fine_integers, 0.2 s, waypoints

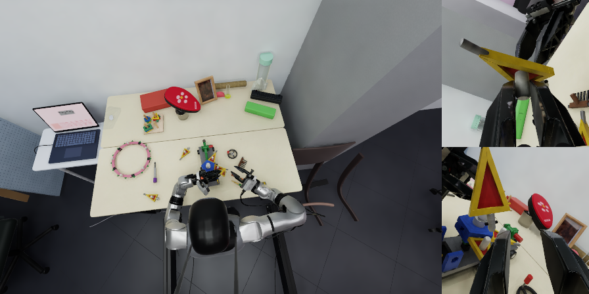R 256 -111 166, 63 77 11, 63 -59 50, 27. L 247 -39 175, 16 -98 8, -39 -14 -91, 12. Camera 45 -41 994, 38 -2 -93, -9 -100 -2
25565,-11120,16649,-14743,-12596,-21300,2673,24680,-3932,17466,5842,-19272,21604,1193

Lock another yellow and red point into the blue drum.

27169,-12591,15292,-15926,-12148,-17136,2648,23519,-3316,16169,3966,-23511,21001,0
